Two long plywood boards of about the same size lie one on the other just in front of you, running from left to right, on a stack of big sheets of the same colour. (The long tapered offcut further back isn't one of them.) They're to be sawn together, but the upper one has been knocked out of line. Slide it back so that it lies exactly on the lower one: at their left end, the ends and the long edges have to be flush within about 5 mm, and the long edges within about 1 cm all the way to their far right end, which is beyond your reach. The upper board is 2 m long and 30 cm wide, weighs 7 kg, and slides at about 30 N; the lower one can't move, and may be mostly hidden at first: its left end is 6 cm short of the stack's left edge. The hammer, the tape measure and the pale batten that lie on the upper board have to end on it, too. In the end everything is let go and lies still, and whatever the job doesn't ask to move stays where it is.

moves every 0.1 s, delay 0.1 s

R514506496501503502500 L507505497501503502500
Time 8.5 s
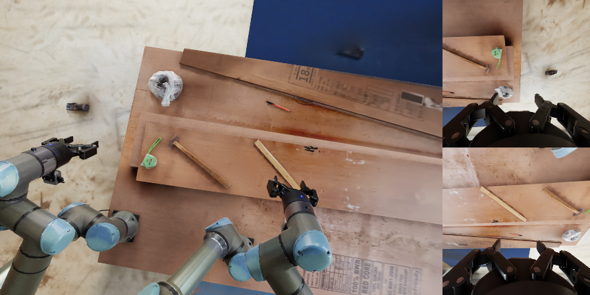C584 R556694245511587547402501521088 L378699279509589544402500521087

R528511492502505504500 L514510493502505504500
R550520486504509508500 L525518487504509507500
R561525484505511510500 L530522484505511509500
R570529481505513511500 L535526483506513510500
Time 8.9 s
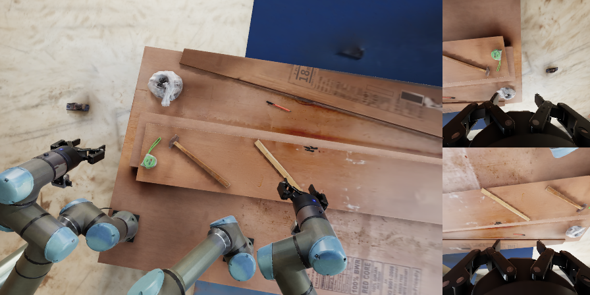C584 R568698241509586550404494528088 L384703276507588546404493528087

R570529481505512511500 L535525483506513510500
R570528481505512511500 L535525483506513510500
R570528482506512510500 L534525483506513510500
R570528482506513510500 L534526483505513510500
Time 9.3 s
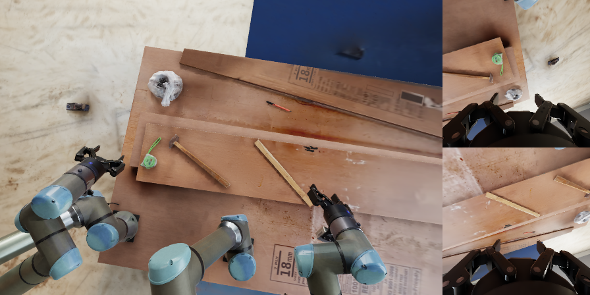C584 R593709234506584554412479542088 L397712270504585552412478543087

R570528481506513510500 L534525483505512510500
R570528481505513511500 L535525483505512510500
R570527481505512511500 L535525483506513510500
R571527481505512511500 L535525483506513510500
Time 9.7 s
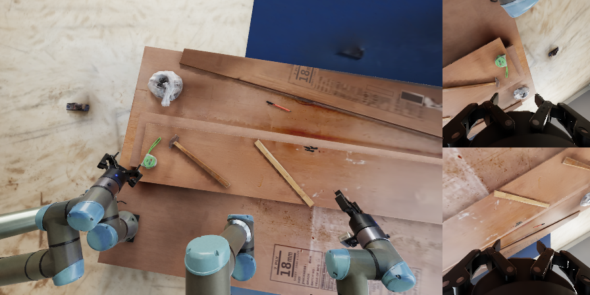C584 R622720227504580560425463555088 L411723263502582558425463555087

R571527481506512510500 L535525483506513510500
R571527481506513510500 L534526483506512510500
R570527481506513510500 L534527483506513510500
R571527481505513511500 L533528483506513510500
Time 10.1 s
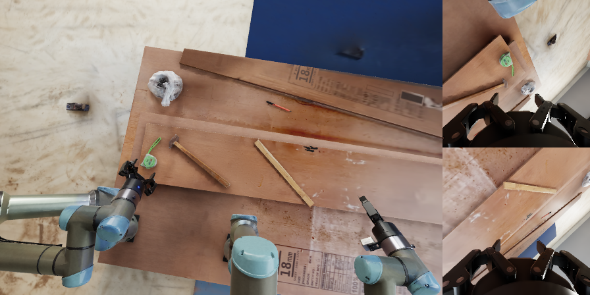C584 R644729221503577564438451562088 L422731257502578563439451562087

R570527481505512511500 L533528483505513510500
R571527481505512511500 L532530483505513510500
R570528481506512510500 L531530484506513510500
R571529482505513510500 L530532484506513511500
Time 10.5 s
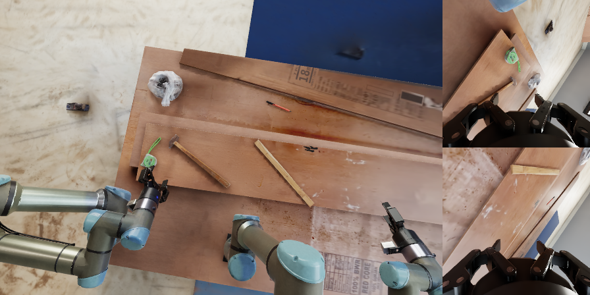C584 R670739214503573569456439566088 L434741251503574568456440567087

R570530481505513510500 L529533484506512511500
R569531482505513511500 L527535484505512511500
R568533481506512511500 L525536485506513510500
R567537483506512511500 L522538486506513510500
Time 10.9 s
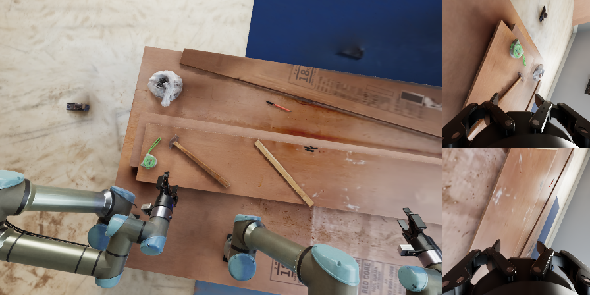C584 R696750207506568573476430568088 L445754245504569572476430568087

R565540483506513511500 L520539487506513510500
R561547485505513511500 L516541488505513510500
R557551486505513510500 L513543488505513510500
R543549490505510509500 L508538491505511509500
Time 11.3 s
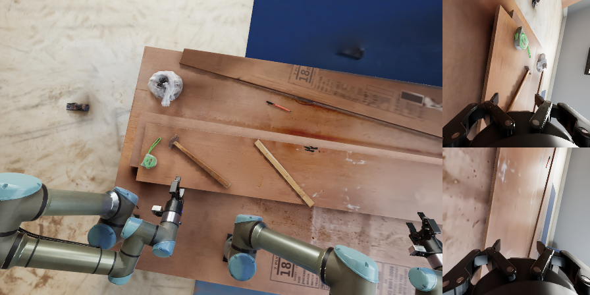C584 R719765201509564576496424565088 L452768240509564576496424565087

R531545493504509507500 L504532493505509508500
R514526497502505504500 L501517497502505504500
R506512499 L500507499
hold
